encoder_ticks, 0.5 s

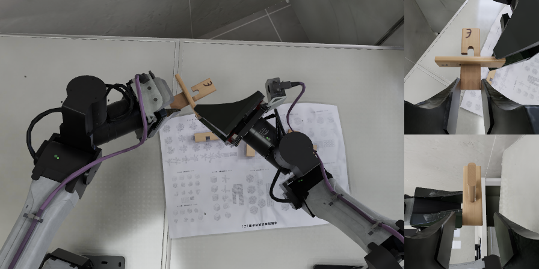R joints 39 99 43 55 -12 89, 328 46 212, 62 78 -1, 0 -1 -100, 53. L joints -17 77 60 -12 38 20, 337 107 227, 47 -79 -39, -86 -51 0, 27. Camera 146 42 1028, 17 1 -99, 4 -100 0
2489,3169,2536,2677,1907,3065,53,1852,2923,2728,1906,2485,2273,27

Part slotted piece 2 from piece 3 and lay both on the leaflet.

2495,3190,2563,2678,1912,3062,54,1852,2923,2727,1906,2485,2273,0
